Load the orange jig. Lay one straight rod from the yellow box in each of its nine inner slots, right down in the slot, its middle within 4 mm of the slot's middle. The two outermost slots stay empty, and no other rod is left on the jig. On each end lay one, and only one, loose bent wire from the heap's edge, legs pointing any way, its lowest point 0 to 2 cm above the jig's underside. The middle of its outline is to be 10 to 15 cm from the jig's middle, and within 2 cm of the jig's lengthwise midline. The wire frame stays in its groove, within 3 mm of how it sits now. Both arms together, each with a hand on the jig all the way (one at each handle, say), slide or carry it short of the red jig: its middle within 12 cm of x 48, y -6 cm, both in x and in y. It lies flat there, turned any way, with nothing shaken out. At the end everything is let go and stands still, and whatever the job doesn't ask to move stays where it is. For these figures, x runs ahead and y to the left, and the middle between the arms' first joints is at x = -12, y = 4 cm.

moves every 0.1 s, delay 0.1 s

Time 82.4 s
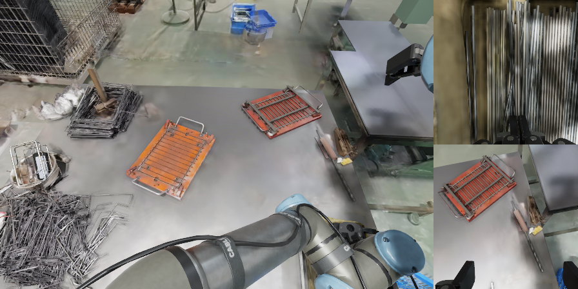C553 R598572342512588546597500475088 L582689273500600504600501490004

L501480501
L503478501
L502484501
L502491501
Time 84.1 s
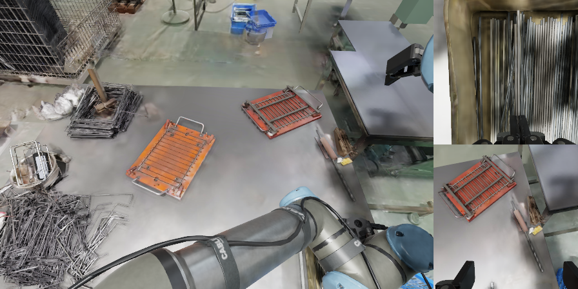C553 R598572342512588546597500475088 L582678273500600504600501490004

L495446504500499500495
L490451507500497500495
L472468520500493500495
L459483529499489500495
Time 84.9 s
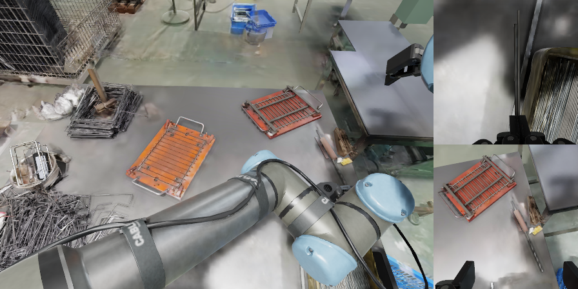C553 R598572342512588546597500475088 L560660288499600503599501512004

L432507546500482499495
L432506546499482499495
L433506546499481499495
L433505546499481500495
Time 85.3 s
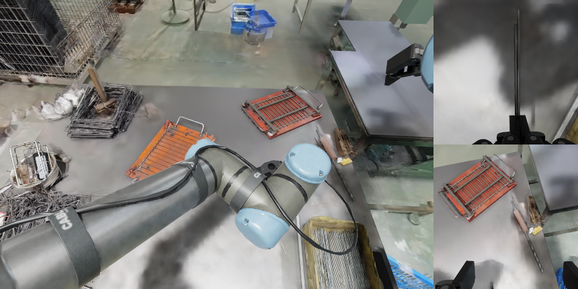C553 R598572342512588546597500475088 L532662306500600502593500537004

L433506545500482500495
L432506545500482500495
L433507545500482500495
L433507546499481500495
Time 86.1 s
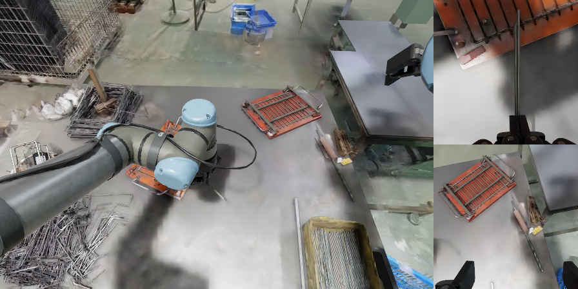C553 R598572342512588546597500475088 L486665336500600501569500573004

L432508545499482500495
L433508546499481500495
L442518540500484500495
L450528534500486500495
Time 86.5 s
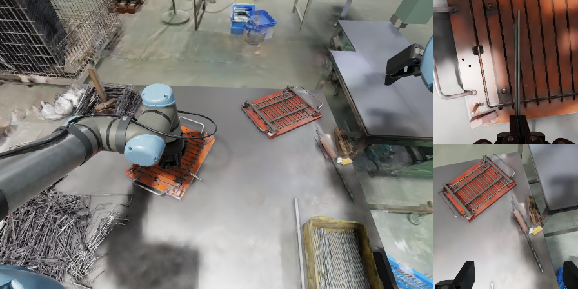C553 R598572342512588546597500475088 L459668353500600500548500588004

L470536520499492500495
L482538511499495500495
L495529503
L497523500
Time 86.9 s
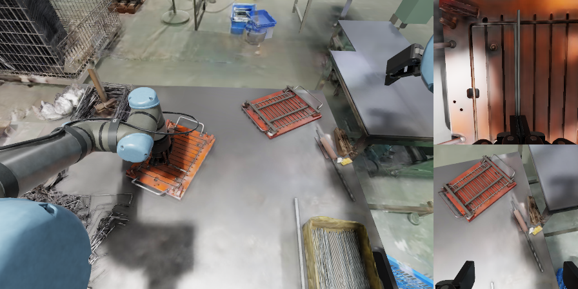C553 R598572342512588546597500475088 L451680359500600500541500591004

L500512499
L500507499
L500503498
L500503498
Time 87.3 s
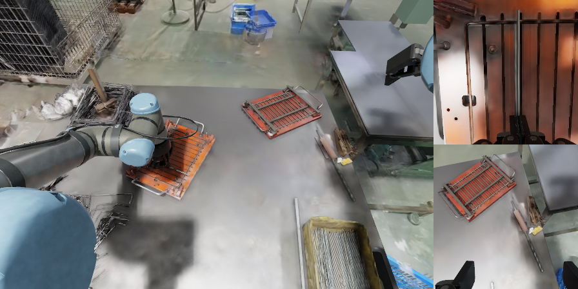C553 R598572342512588546597500475088 L451682359500600500541500591004

L500502499
hold
hold
hold
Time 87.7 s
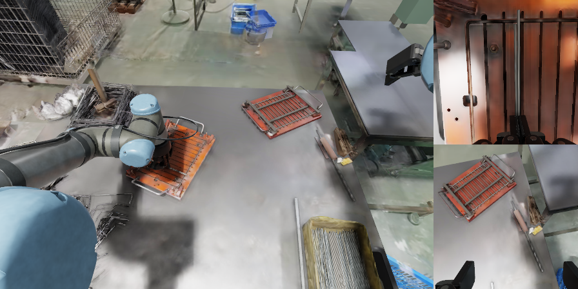C553 R598572342512588546597500475088 L451683359500600500541500591004

hold
L496502499
L491504499
L487507498
L487508498
L491508498
L495507499
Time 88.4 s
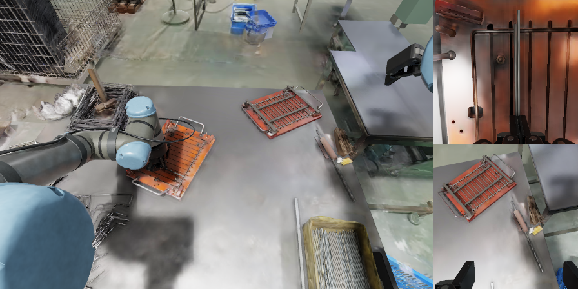C553 R598572342512588546597500475088 L447685358500600500541500591004

L498504500
L498503500
L499502500
L499502500
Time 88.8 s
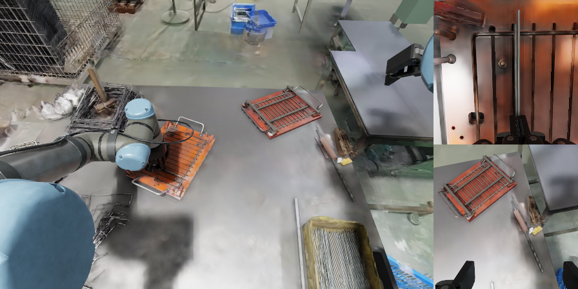C553 R598572342512588546597500475088 L446686358500600500541500591004

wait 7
L500501500
hold
hold
hold
hold
hold
L500501500
hold
hold
hold
hold
L500501500
hold
hold
hold
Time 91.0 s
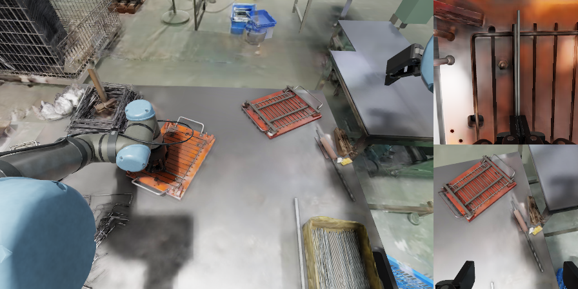C553 R598572342512588546597500475088 L446687358500600500541500591004

hold
hold
L500501500
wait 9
L500500499500500500514
hold
hold
L500500499499500500493
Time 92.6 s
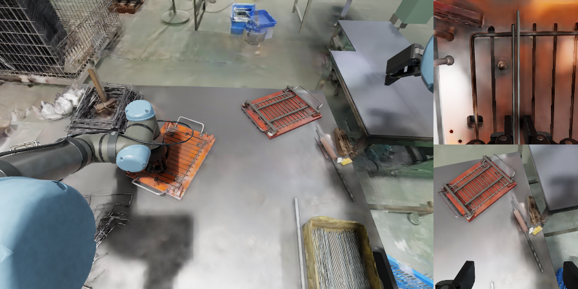C553 R598572342512588546597500475088 L446687358500600500541500591018

L500500499500500500490
L500500500500500500490
hold
L500499499
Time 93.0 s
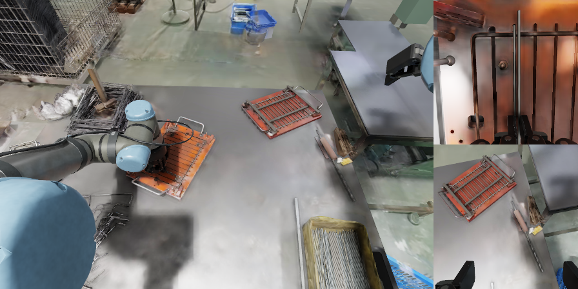C553 R598572342512588546597500475088 L446687358500600500541500591008

L500499499
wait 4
L501500501
hold
hold
hold
L500501501500500500492
L500501501500500500492
L500500500500500500492
hold
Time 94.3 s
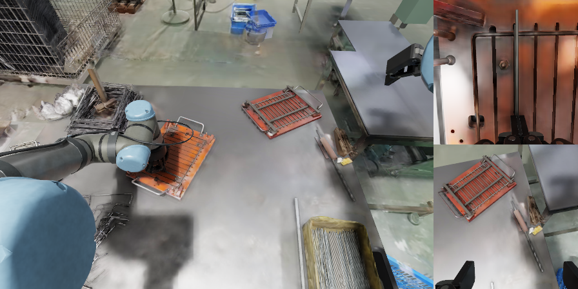C553 R598572342512588546597500475088 L446687358500600500541500591001

L500498500
L500497500
L501494500
L502492501
L507493502
L510495504
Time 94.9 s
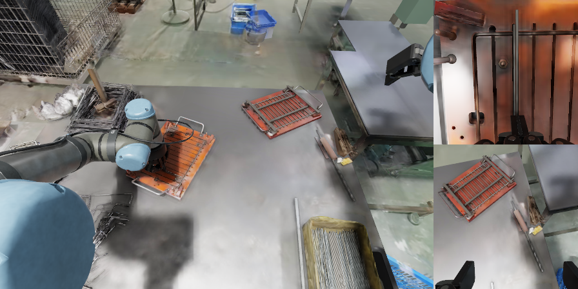C553 R598572342512588546597500475088 L447685358500600500541500591001

L508498503
L503500501
hold
hold
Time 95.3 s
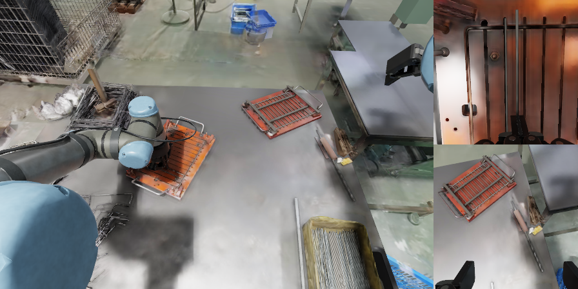C553 R598572342512588546597500475088 L449685359500600500541500591001

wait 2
L504501502
L508502505
L507504505
L504506503
L501505501
L501504500
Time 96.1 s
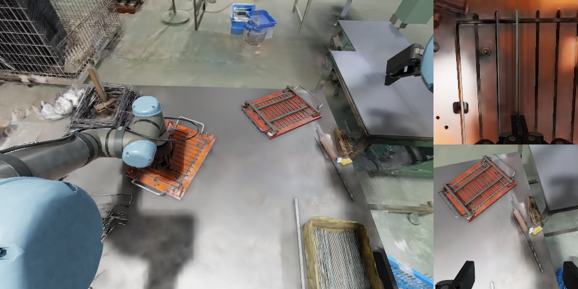C553 R598572342512588546597500475088 L451686360500600500541500591001

hold
L500502500
hold
hold
hold
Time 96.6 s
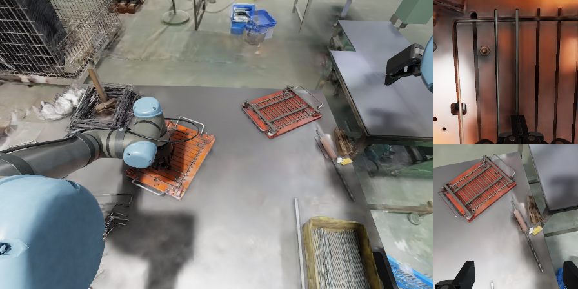C553 R598572342512588546597500475088 L451687360500600500541500591001

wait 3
L500501500500500500514
hold
hold
L500500500499500500492
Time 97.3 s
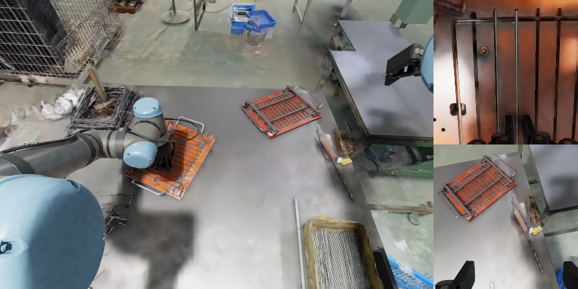C553 R598572342512588546597500475088 L451687361500600500541500591014

L500500500499500500484
L500500500500500500485
L500500500501500500495
hold
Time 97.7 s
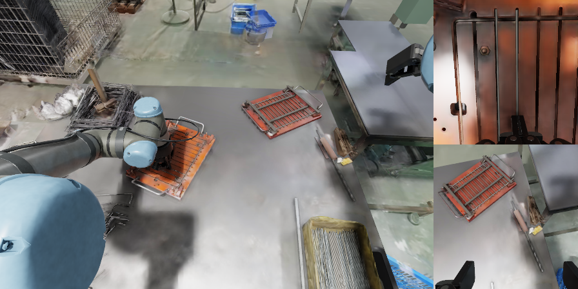C553 R598572342512588546597500475088 L451687361500600500541500591000

L500498500
L500496500
L500494501
L500493503
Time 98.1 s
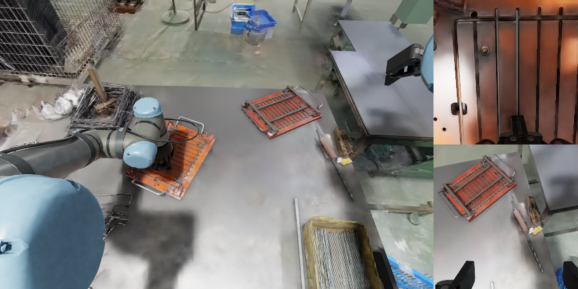C553 R598572342512588546597500475088 L451687360500600500541500591000

L500494508
L501495511
L501497509
L500499504
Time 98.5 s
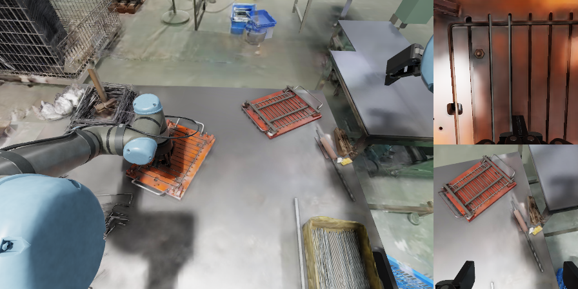C553 R598572342512588546597500475088 L451685363500600500541500591000

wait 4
L500493501
L500487501
L504469498500501500500
L508456495500502500500
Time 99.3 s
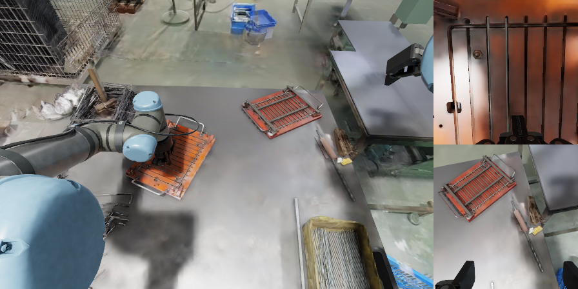C553 R598572342512588546597500475088 L451682363500600500541500591000

L524453484500506500524
L536460475500510500524
L554475464501514500523
L561486458501516500510
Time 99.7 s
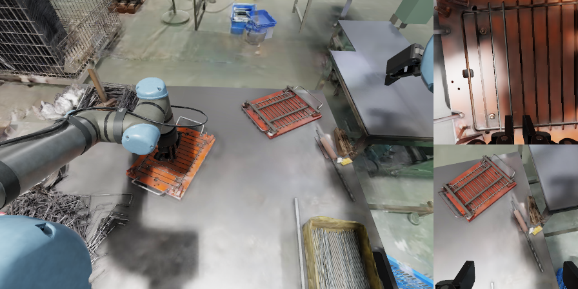C553 R598572342512588546597500475088 L463667356500600500550500586024

L566494454501517500500
L565494455501517500500
L565495455501517501500
L566495454500518501500
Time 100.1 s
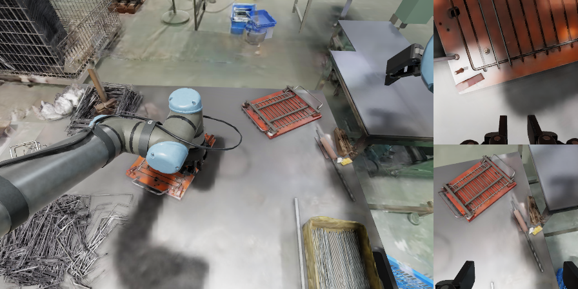C553 R598572342512588546597500475088 L488665340500600501568499574024

L566495454500518501500
L566494454500517500500
L566495455501517500500
L566495454501517500500
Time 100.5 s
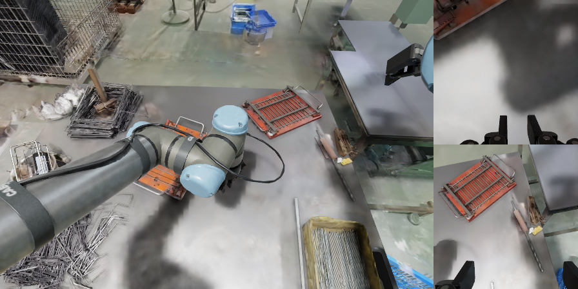C553 R598572342512588546597500475088 L512664324500600501582500557024

L566495455501518500500
L566494455500517500500
L566495456500517500500
L566495455500517500500
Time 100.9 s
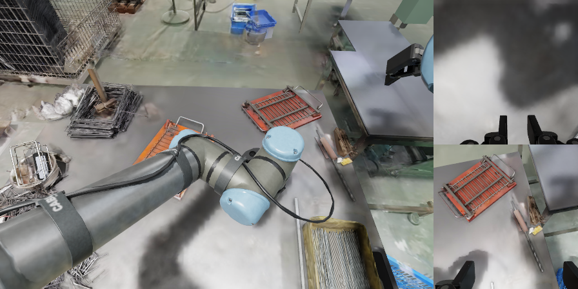C553 R598572342512588546597500475088 L533662310500600501592500540024

L566496454501518500500
L566496454501518501500
L566496454501517501500
L565496455500517501500
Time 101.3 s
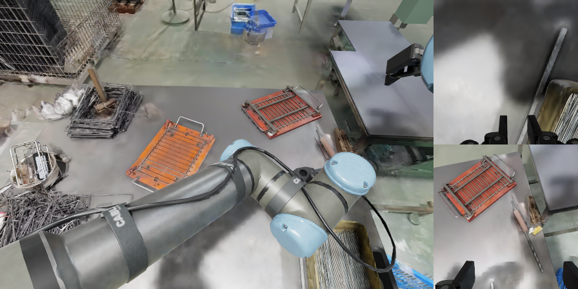C553 R598572342512588546597500475088 L561660293500600502599500517024

L564496455500517500500
L564496455500517500500
L554505463501514500500
L544515470501511500500
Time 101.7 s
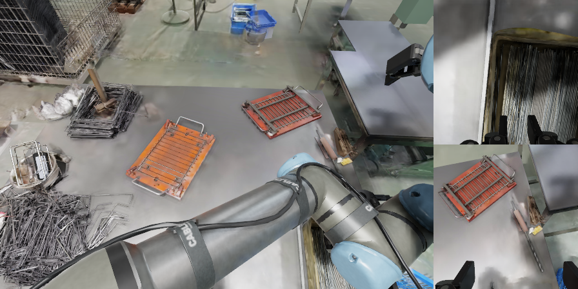C553 R598572342512588546597500475088 L582659279500600502600500498024

L524536484500506500500
L513549491500503500500
L503552498
L500545498
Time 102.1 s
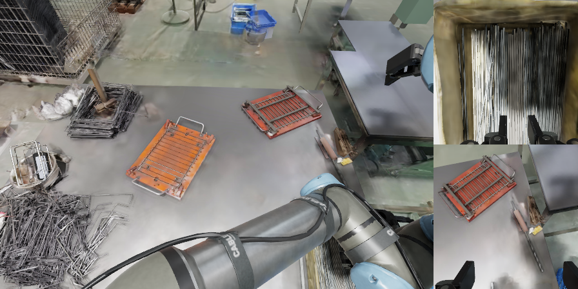C553 R598572342512588546597500475088 L591675273500600503600500490024

L500529499
L499520499
L500508500
L499504500
